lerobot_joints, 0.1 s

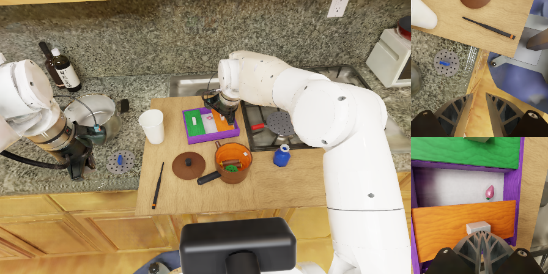R joints 31 -90 -63 -57 71 13 42, 643 -54 74, 41 9 -91, 90 14 41, 0. L joints -98 -57 94 -111 -67 22 -65, 341 313 209, 18 -3 -98, -94 -29 -16, 17. Camera -21 27 722, 65 -1 -76, -4 -100 -3
{"right_j1.pos": 30.5, "right_j2.pos": -90.1, "right_j3.pos": -62.5, "right_j4.pos": -57.2, "right_j5.pos": 71.2, "right_j6.pos": 13.3, "right_j7.pos": 42.0, "right_grip.pos": 0, "left_j1.pos": -97.7, "left_j2.pos": -57.2, "left_j3.pos": 94.2, "left_j4.pos": -111.4, "left_j5.pos": -66.5, "left_j6.pos": 22.0, "left_j7.pos": -65.1, "left_grip.pos": 20}

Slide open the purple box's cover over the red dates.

{"right_j1.pos": 30.1, "right_j2.pos": -91.8, "right_j3.pos": -61.9, "right_j4.pos": -56.5, "right_j5.pos": 71.7, "right_j6.pos": 14.4, "right_j7.pos": 41.9, "right_grip.pos": 0, "left_j1.pos": -97.7, "left_j2.pos": -57.2, "left_j3.pos": 94.2, "left_j4.pos": -111.4, "left_j5.pos": -66.5, "left_j6.pos": 22.0, "left_j7.pos": -65.1, "left_grip.pos": 21}
